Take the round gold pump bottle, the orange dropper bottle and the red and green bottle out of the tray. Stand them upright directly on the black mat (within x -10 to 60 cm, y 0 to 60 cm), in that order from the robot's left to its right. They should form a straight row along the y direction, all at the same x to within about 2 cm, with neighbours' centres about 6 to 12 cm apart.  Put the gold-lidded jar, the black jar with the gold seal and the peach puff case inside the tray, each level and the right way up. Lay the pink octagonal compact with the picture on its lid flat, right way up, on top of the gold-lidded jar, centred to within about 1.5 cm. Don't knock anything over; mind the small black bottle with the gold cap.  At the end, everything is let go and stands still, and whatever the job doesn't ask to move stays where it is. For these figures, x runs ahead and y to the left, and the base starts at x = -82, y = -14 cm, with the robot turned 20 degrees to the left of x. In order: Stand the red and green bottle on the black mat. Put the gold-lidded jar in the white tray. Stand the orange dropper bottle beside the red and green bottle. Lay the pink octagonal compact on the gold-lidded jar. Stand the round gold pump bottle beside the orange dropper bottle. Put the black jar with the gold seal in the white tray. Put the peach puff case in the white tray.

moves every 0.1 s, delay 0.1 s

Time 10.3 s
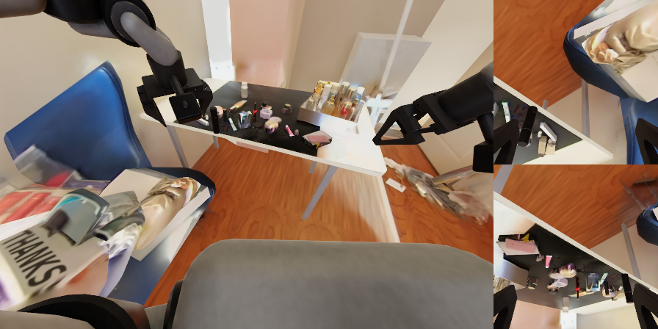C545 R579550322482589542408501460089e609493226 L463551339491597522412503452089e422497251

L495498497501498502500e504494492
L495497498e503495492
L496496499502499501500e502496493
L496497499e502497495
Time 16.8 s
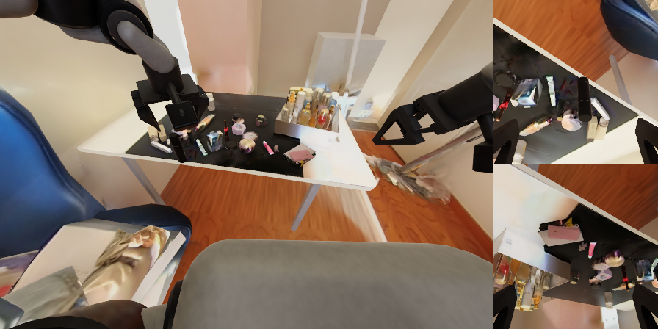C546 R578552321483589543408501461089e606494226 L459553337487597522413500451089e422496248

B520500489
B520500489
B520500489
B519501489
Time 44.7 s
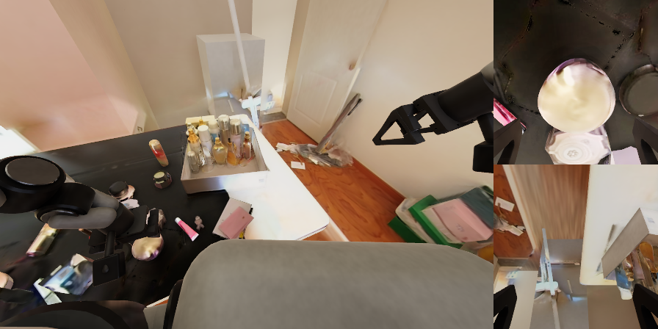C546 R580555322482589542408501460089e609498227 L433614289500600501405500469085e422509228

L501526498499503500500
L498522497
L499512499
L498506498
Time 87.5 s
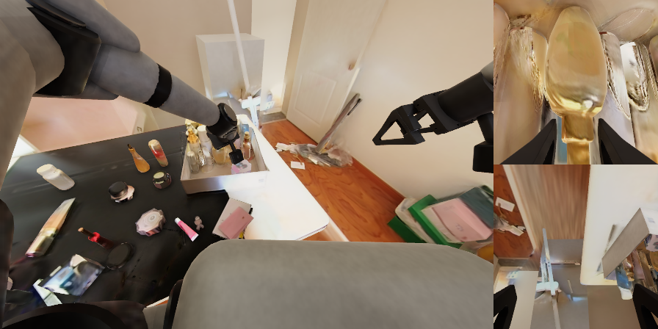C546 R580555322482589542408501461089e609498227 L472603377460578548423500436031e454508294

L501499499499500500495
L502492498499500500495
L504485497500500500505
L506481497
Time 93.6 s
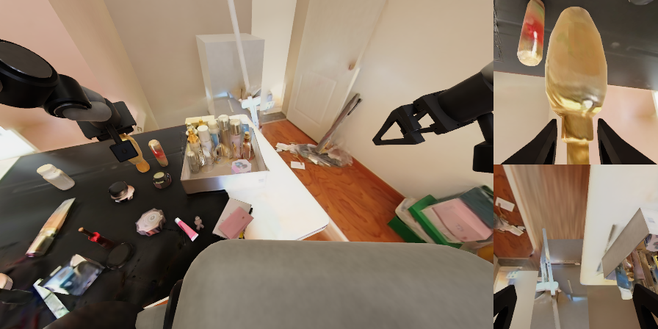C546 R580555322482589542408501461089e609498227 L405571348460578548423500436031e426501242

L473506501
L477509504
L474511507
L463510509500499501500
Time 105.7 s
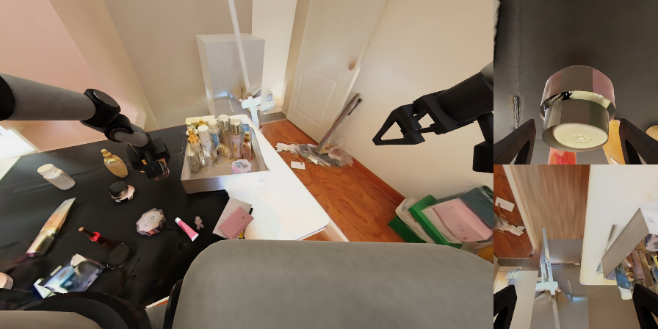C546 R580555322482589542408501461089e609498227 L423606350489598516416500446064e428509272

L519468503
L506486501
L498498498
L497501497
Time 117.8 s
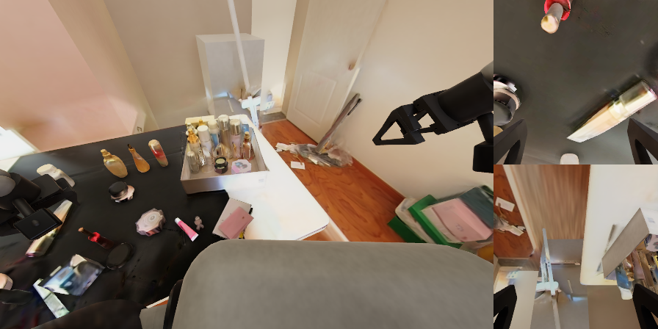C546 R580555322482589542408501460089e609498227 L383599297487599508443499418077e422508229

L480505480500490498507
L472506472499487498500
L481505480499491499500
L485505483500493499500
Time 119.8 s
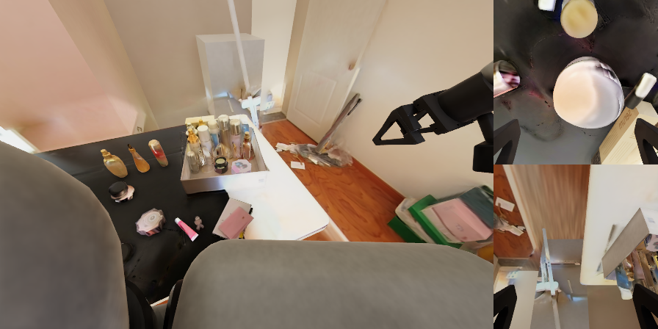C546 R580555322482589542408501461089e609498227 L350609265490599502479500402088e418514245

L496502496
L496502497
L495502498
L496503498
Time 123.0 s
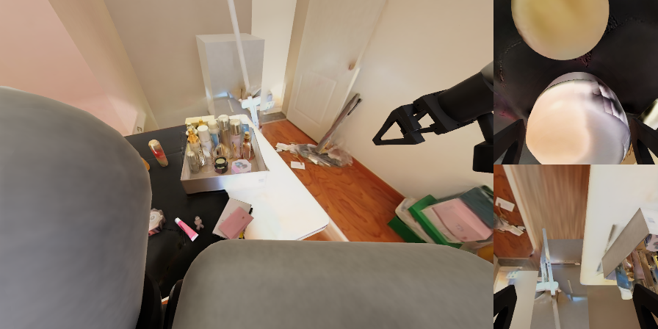C546 R580555322482589542408501461089e609498227 L347623263490600501487500401078e415525255

L500501498499499500490
L500500498499500500490
L501500499500500500490
L501500499500500500495
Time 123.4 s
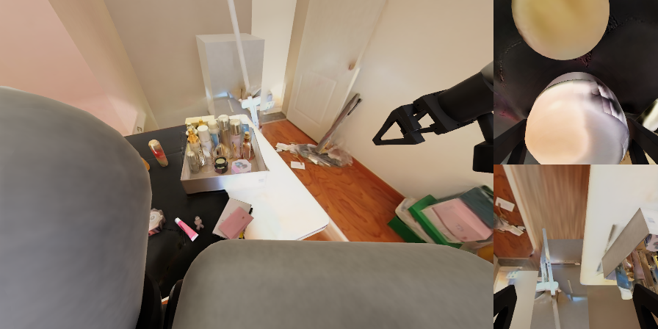C546 R580555322482589542408501461089e609498227 L347623263490600501487500401073e415525255

L500500499500500500495
L500488498500499500495
L501477499500500500505
L501465507
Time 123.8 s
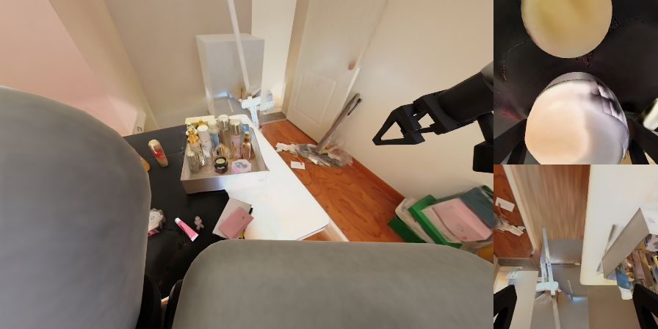C546 R580555322482589542408501461089e609498227 L348621263491600502487500401073e416523254

L501461514
L502476513
L501491506
L502500498
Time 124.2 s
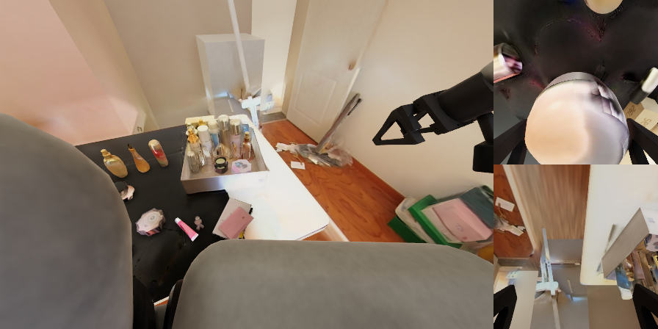C546 R580555322482589542408501461089e609498227 L347609267489599502486500401073e417516248

L502501498
L502501498
L502501498
L501500498
L501500498
L501500498
L501501498
L501500498
L501500497
L501500498
L501500498
L501500498
L501500497
L501500497
L501501498
L501501498
L501500497
L501500498
L501500498
L501501498
L501501498
L501500498
L509486514
L517473529
L520470539503503500500
L519476534502506500500
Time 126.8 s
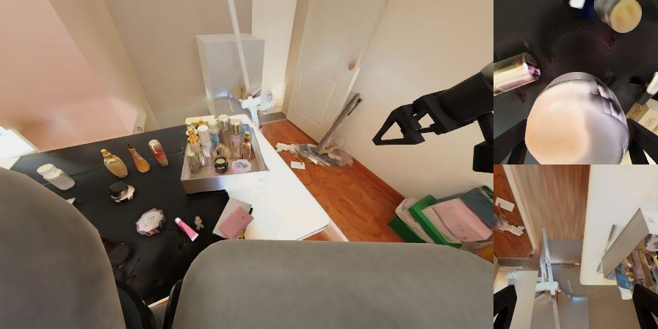C546 R580555322482589542408501461089e609498227 L353604273491600500485498401073e419512244

L520482528501507500500
L513488518501504500500
L515490518501505500500
L519491520500507500500
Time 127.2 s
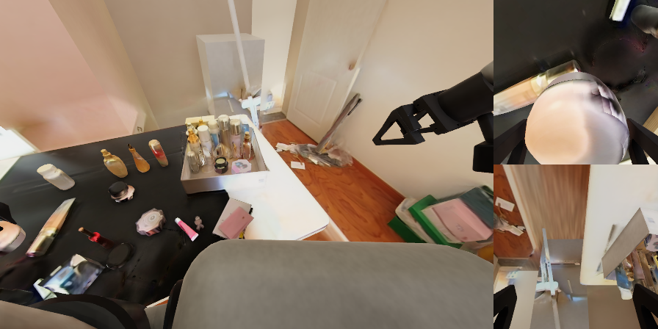C546 R580555322482589542408501461089e609498227 L359598284491600502477500403073e420509239

L525489527501509500500
L515492518500506501500
L516492518500506501500
L520492521499508500500
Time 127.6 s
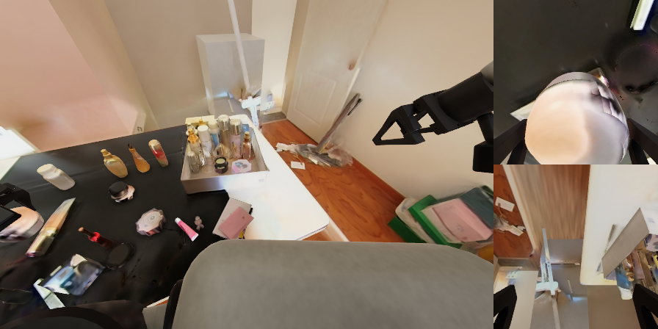C546 R580555322482589542408501461089e609498227 L367595291491600503468500405073e421507236

L528491528500510500500
L519493519500507500500
L519494519501507500500
L521493521500509500500
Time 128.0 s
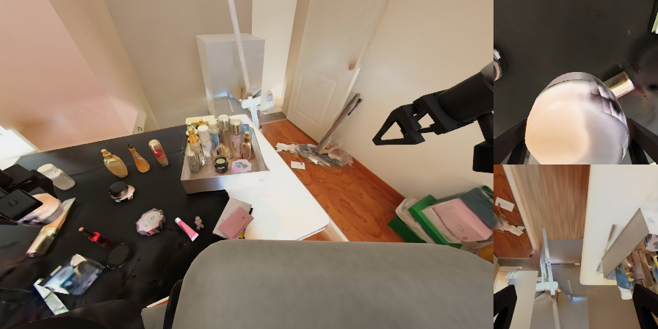C546 R580555322482589542408501461089e609498227 L375593299491600504458500409073e422506237

L528492526500512500500
L520494519500508500500
L519495517500508500500
L523495519499509500500
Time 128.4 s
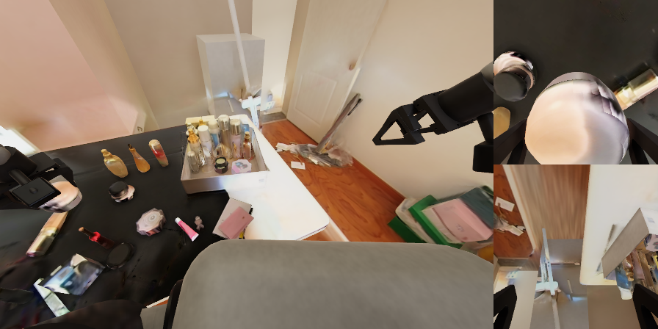C546 R580555322482589542408501461089e609498227 L383591307492600505448500415073e422505239

L531493527500513500500
L522494519500509500500
L520495516500508500500
L524496519500510500500
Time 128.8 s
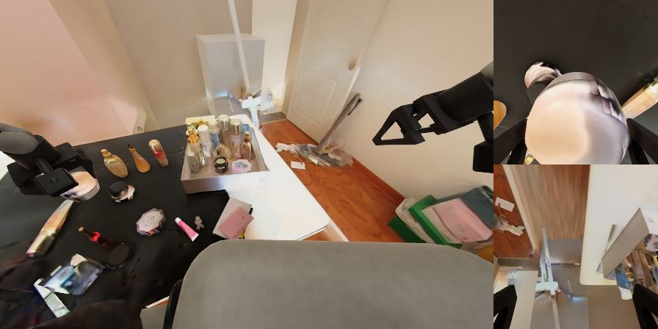C546 R580555322482589542408501461089e609498227 L391589314493600506437500422073e423504243

L532494526500513500500
L523495519500509500500
L522497516500508500500
L525497518500510500500e499499509
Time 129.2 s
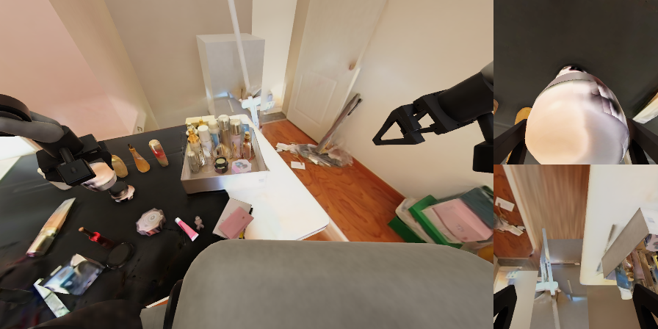C546 R580555322482589542408501461089e609498227 L400588322493600506428499431073e424503247

L534495525501513500500
L523499514500508500500
L519505508498507500500
L523501515498509500500
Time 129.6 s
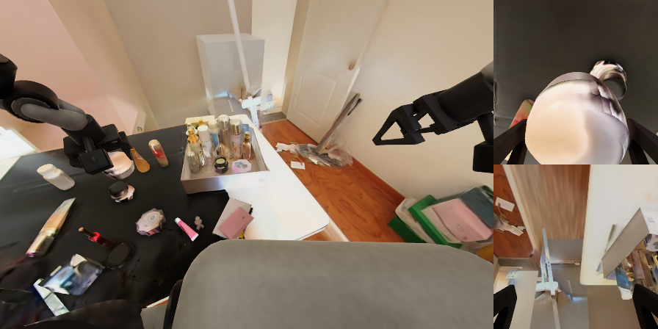C546 R580555322482589542408501461089e609498227 L410585329494599509419501441073e424503251

L532500521498512500500
L523499516500508500500
L522501512500507500500
L525502514499509500500
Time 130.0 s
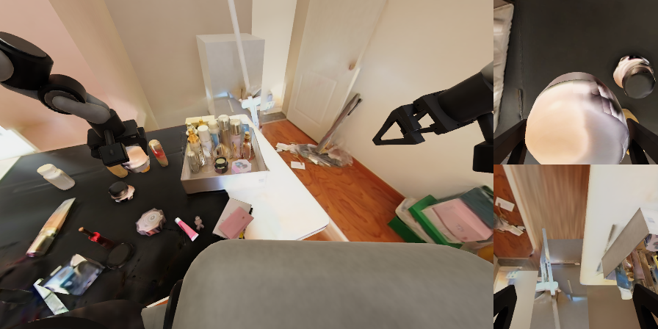C546 R580555322482589542408501461089e609498227 L419585336494599509413500451073e426502257

L535501520499512499500
L526501514500508499500
L522503510500506500500
L526503512499507500500
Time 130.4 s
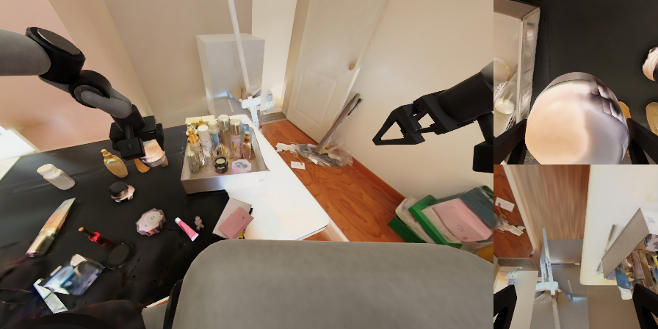C546 R580555322482589542408501461089e609498227 L429585342496599510408500461073e428502263

L537503517499510500500
L526502512500507500500
L524505508499506500500
L527508509499506500500
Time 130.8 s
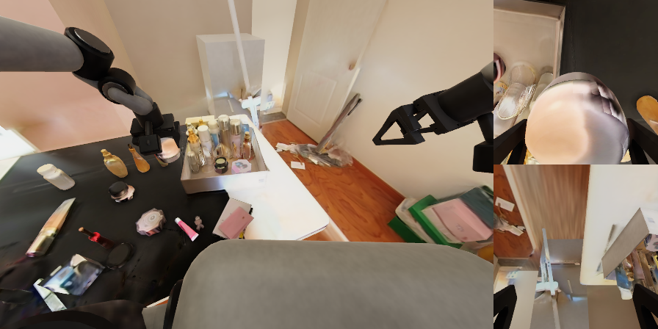C546 R580555322482589542408501461089e609498227 L439585347497599510404500471073e431502269

L537509513500508500500
L526506507500506500500
L523511503499504500500
L526516504500503500500
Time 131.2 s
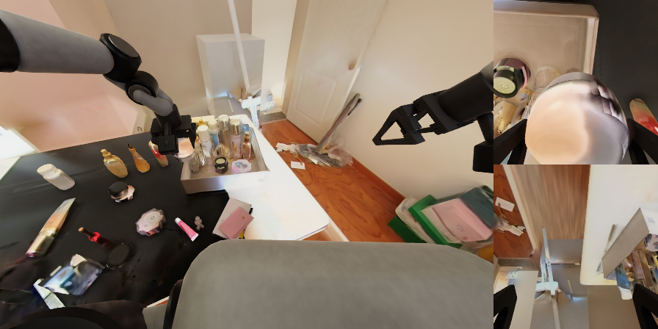C546 R580555322482589542408501461089e609498227 L450588350498599510402500479073e433503274

L534522503499504500500
L524515500499503500500
L516520498
L514528497
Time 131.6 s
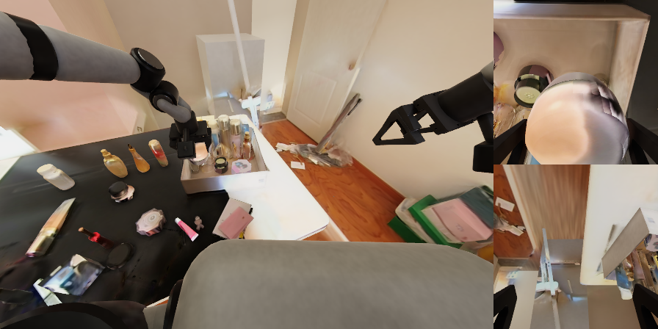C546 R580555322482589542408501461089e609498227 L460593352499599511402501482073e435505278

L518537495
L517539495
L512538496
L506527495
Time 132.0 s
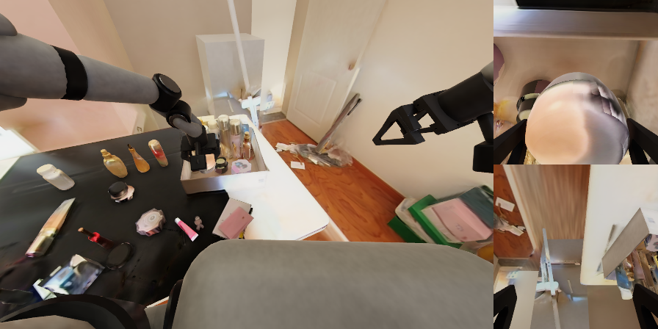C546 R580555322482589542408501461089e609498227 L465606352498599511402500482073e436509282

L504527494
L503531497
L502529497
L502525494
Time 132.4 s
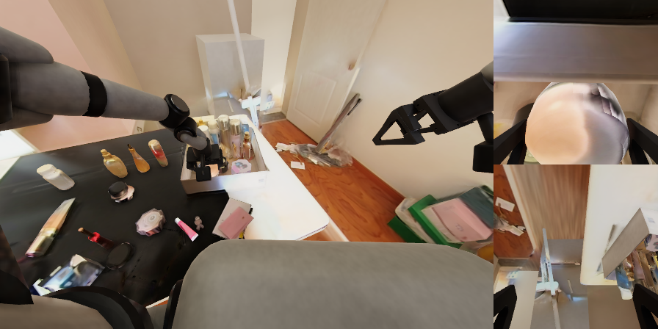C546 R580555322482589542408501461089e609498227 L467617351498599511402500483073e436514286

L499512499
L499505500
L499501500500499500514
L499501500500499500512
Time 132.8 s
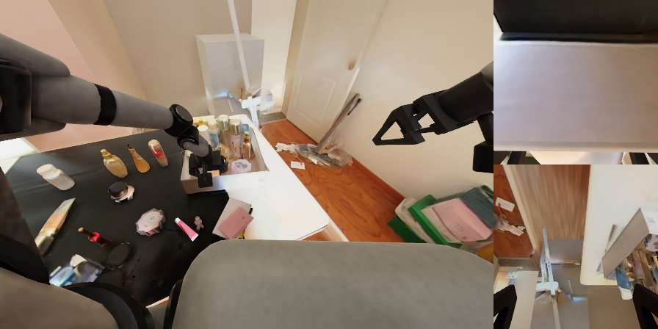C546 R580555322482589542408501461089e609498227 L467621350498600510402500483075e436517288

L499502499499499500508
L499502499
L499502498e496503499
L500501498e496503499
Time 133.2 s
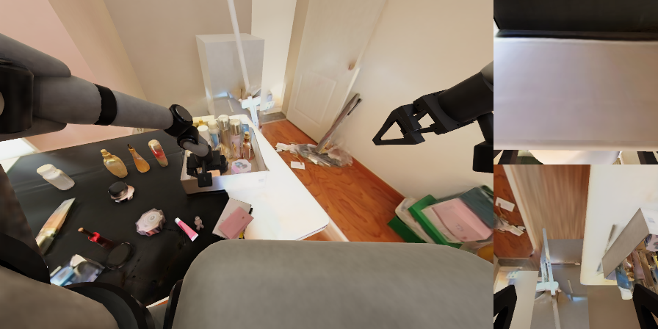C546 R580555322482589542408501461089e609498227 L467621351499599510402501482085e436517287

L498492497
L498483495
L499473495
L499465499
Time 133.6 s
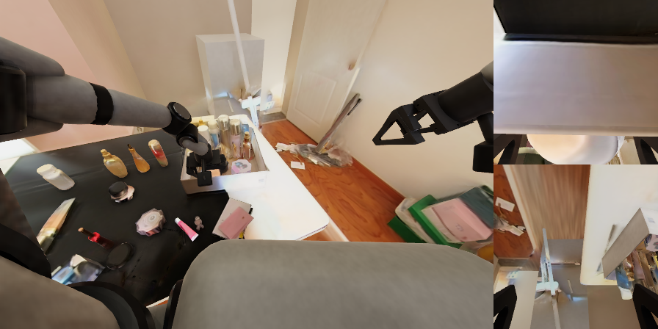C546 R580555322482589542408501461089e609498227 L467617350499600508402500482085e435515285

L501455493
L503448486
L503443479
L501445476
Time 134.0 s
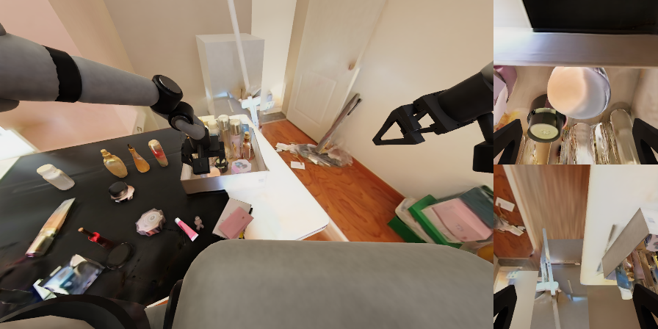C546 R580555322482589542408501461089e609498227 L468601347499600509402501482085e434507279

L499468483
L498488493
L498501496
L499502496
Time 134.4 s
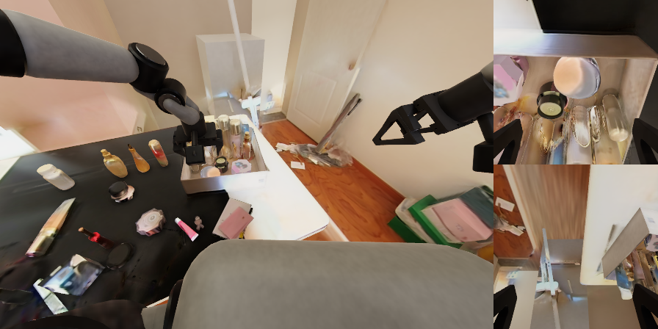C546 R580555322482589542408501461089e609498227 L468589342499599510402501482085e433501270

L499501497
L500501497
L500501497
L500501497
L500501498
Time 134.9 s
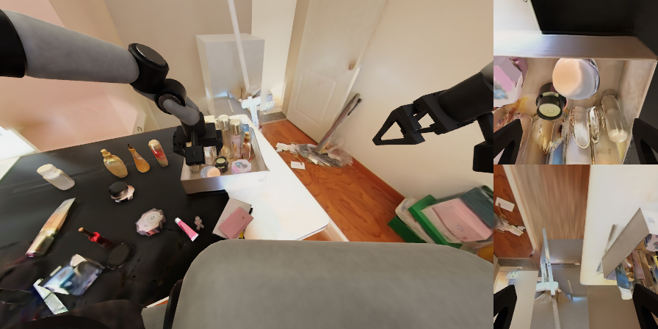C546 R580555322482589542408501461089e609498227 L468589342499599510402500482085e433501270

L499501498
L499501498
L499501498
L499501498
L499501498
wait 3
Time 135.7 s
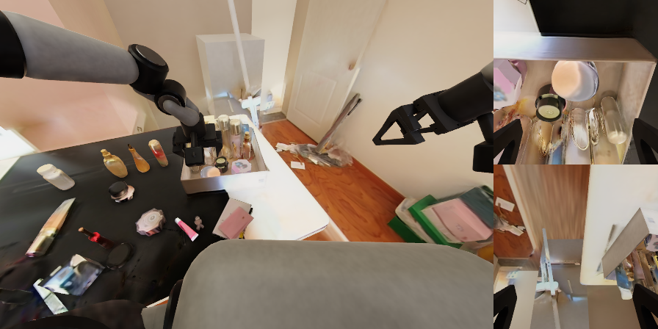C546 R580555322482589542408501461089e609498227 L468589342498600510402500482085e433501270

hold
hold
hold
hold
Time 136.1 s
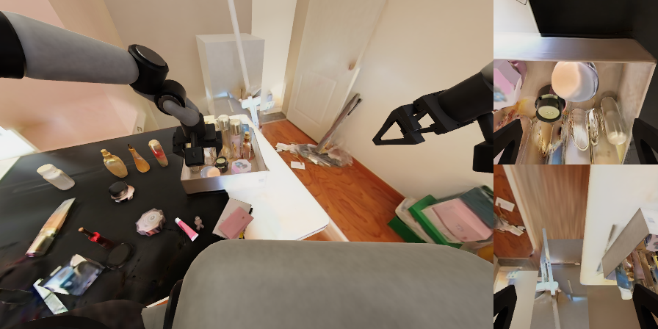C546 R580555322482589542408501461089e609498227 L468589342498600510402500482085e433501270

hold
hold
hold
hold
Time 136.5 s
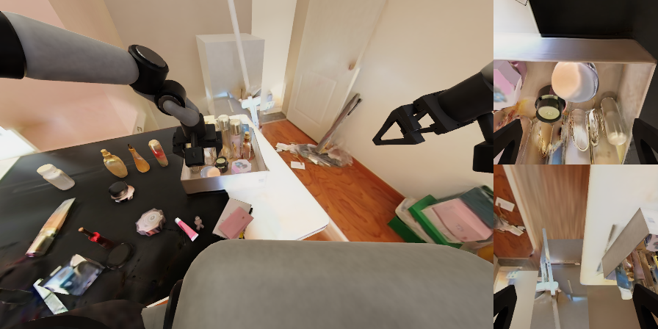C546 R580555322482589542408501461089e609498227 L468589341499600509402500482085e433501270

hold
hold
hold
hold
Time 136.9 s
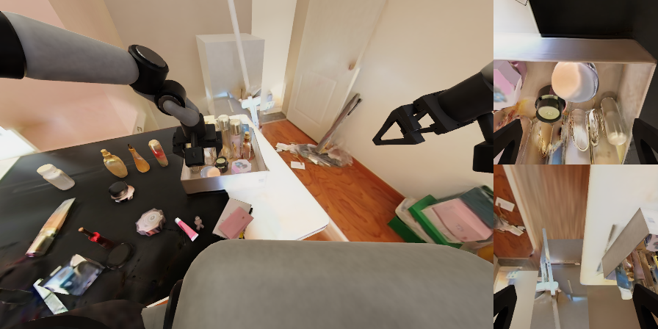C546 R580555322482589542408501461089e609498227 L468589341499600509402500482085e433501270

done
